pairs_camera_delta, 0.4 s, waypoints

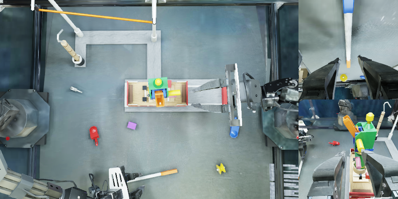R 117 -3 614, -97 8 22, -7 -100 6, 26. L -28 271 794, 51 -5 86, -22 -97 8, 29. Camera 857, -2 -8 -100

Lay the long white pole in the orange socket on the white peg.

R: position x=+0 y=+0 z=+0 rotation rx=+0.0 ry=+0.0 rz=-0.1 grip=-1 | L: position x=+16 y=+0 z=+28 rotation rx=+0.0 ry=+0.7 rz=+1.0 grip=+1
